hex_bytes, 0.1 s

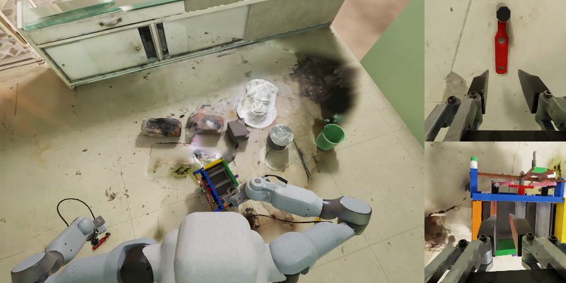R 99 1236 237, -35 93 9, -51 -26 82, 19. L -628 1434 19, -18 97 -18, 72 0 -70, 37. Camera 1509, 2 91 41, 100 -2 0

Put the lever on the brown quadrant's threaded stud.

800800800800800800CEB80A7FA8258008008009F5
